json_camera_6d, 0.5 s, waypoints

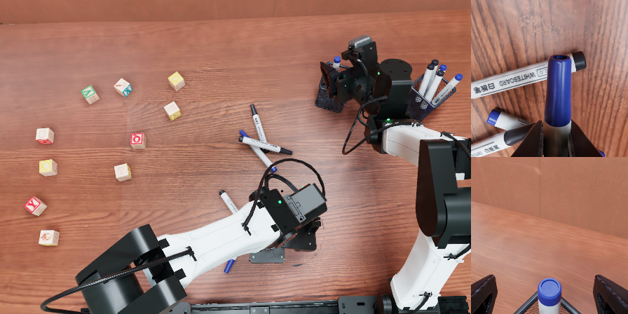R 231 -212 892, -38 -68 62, 91 -39 12, 66. L 58 179 826, 0 36 93, 1 93 -36, 14. Camera 896, -3 -35 -94
{"right": {"position": [0.231, -0.212, 0.892], "rotation": [-0.161, -0.614, -0.773, 0.911, -0.394, 0.124], "gripper": 0.066}, "left": {"position": [0.058, 0.179, 0.826], "rotation": [1.000, -0.004, 0.007, 0.006, 0.934, -0.356], "gripper": 0.014}}

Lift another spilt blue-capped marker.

{"right": {"position": [0.233, -0.208, 0.822], "rotation": [-0.146, -0.582, -0.800, 0.906, -0.403, 0.128], "gripper": 0.066}, "left": {"position": [0.064, 0.105, 0.768], "rotation": [0.840, -0.534, 0.094, 0.508, 0.714, -0.482], "gripper": 0.011}}
